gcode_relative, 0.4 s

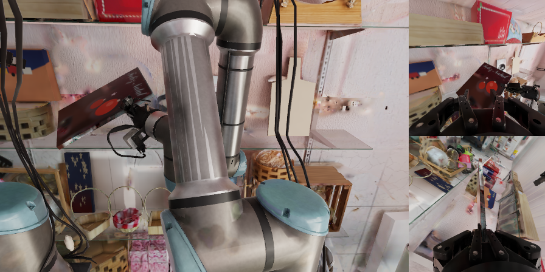R 450 144 189, 75 66 4, -36 35 87, 6. L 347 380 334, 81 -43 -39, -47 -88 -1, 58. Camera -342 -67 418, 93 -5 -38, -4 -100 2

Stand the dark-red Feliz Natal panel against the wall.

T1 G91 G1 X14.4 Y-1.8 Z38.0 A-9.1 B-3.6 C11.9 S0.1
T2 G91 G1 X0.0 Y0.0 Z0.0 A0.0 B0.0 C0.0 S57.5
